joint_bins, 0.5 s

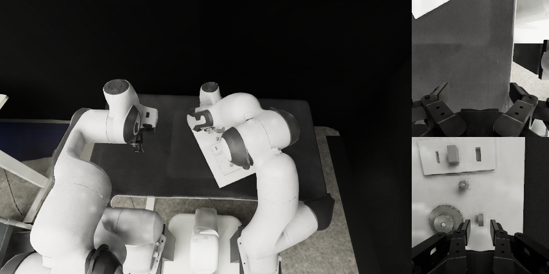R joints 25 30 -2 -117 1 146 136, 551 -20 59, 0 -1 -100, -36 93 -1, 30. L joints 0 -41 -1 -154 -1 113 45, 329 243 318, 1 0 -100, -100 0 -1, 85. Camera -122 -15 1177, 48 1 -88, 3 -100 1

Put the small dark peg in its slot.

126 130 129 127 129 131 125 90 128 128 128 128 128 128 128 255
